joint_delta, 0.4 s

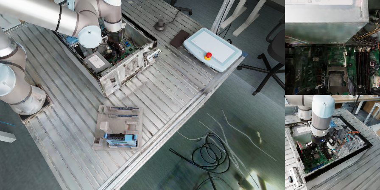R joints 63 -80 117 -123 -92 -25, 476 -101 83, -9 0 -100, 0 100 0, 40. Camera 195 -617 728, 31 33 -89, 74 -67 0

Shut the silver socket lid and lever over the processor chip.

R505549513390524505501
